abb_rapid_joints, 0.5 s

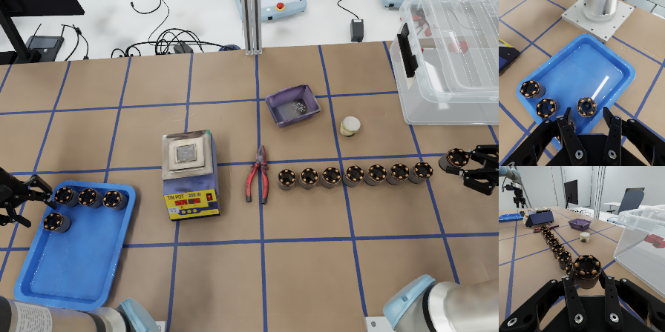R joints 30 -72 121 -100 -37 -136, 480 -515 92, 50 72 -48, 82 -57 1, 50. L joints -46 -104 -110 -78 92 185, 387 578 90, -30 -23 -93, -61 79 0, 70. Camera 179 -8 793, 41 4 -91, -3 -100 -6
T_ROB_R: MoveAbsJ [30.1,-72.2,121.5,-100.3,-36.9,-136.3], vmax, fine, tool0;
T_ROB_R: g_MoveTo 50.4;
T_ROB_L: MoveAbsJ [-46.0,-103.6,-109.8,-78.1,92.5,185.1], vmax, fine, tool0;
T_ROB_L: g_MoveTo 69.7;

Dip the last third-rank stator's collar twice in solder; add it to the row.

T_ROB_R: MoveAbsJ [28.8,-71.6,121.4,-99.7,-36.4,-136.4], vmax, fine, tool0;
T_ROB_R: g_MoveTo 10.8;
T_ROB_L: g_MoveTo 69.8;
